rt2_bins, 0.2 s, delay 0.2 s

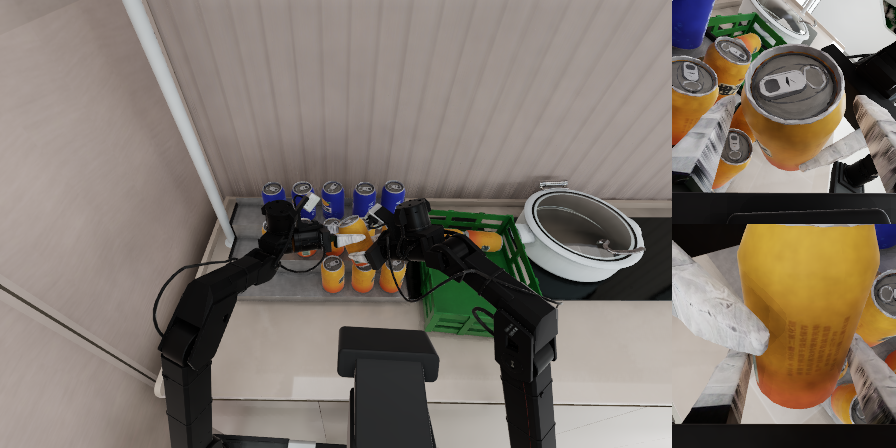R 405 16 255, 42 71 -57, 82 -57 -11, 66. L 421 39 290, 32 -94 -11, -76 -33 57, 90. Camera -46 46 843, 66 4 -75, 6 -100 -1

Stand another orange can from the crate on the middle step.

0 128 128 128 128 128 128 191 128 128 128 128 127 128 166
